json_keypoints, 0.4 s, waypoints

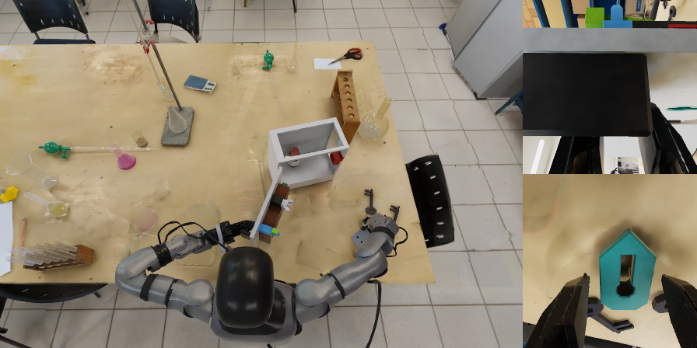R 256 -427 25, 18 -25 -95, 81 58 0, 53. L 220 14 210, 32 -95 0, 0 0 -100, 22. Camera -12 -25 1024, 44 1 -90, 0 -100 -1
{"right": {"points": [235.3, -396.1, 139.5, 227.0, -447.7, 25.5, 286.0, -405.4, 25.2]}, "left": {"points": [180.8, 127.9, 209.8, 219.6, 14.3, 188.8, 219.5, 14.3, 230.7]}}

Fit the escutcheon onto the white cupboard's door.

{"right": {"points": [235.6, -397.5, 136.6, 227.4, -448.9, 22.4, 287.4, -406.5, 22.6]}, "left": {"points": [180.9, 127.7, 209.6, 219.8, 14.1, 194.9, 219.8, 14.2, 224.6]}}
